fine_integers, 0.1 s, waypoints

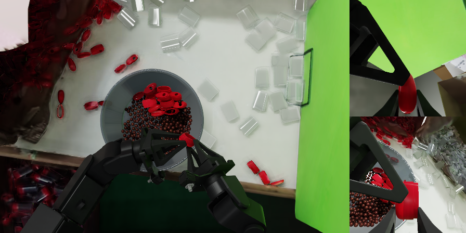R 552 -66 237, 79 45 -43, 62 -61 50, 22. L 565 -37 233, 22 -96 19, 62 -1 -78, 18. Camera 563 -22 1298, 6 0 -100, -2 -100 0
55157,-6577,23664,22361,13756,16553,2236,56492,-3659,23320,3534,16319,-18261,1764

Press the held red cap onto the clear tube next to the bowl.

55014,-6717,23521,22254,13826,16393,3638,56520,-3521,23407,3508,16390,-18187,1196
